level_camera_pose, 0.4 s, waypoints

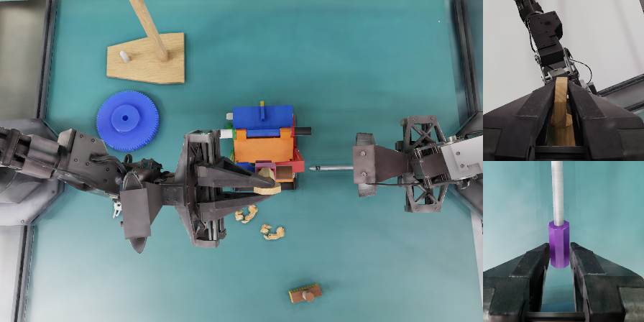R 255 738 157, 0 99 17, -2 -17 98, 14. L 5 527 83, 97 -24 -8, 3 41 -91, 7. Camera 792, -4 97 22, 100 5 0
R564685289500599517498483598014 L501632271597476492503541409007

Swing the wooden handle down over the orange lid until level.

R564685289500599517498483599000 L502639259597479488503559420000
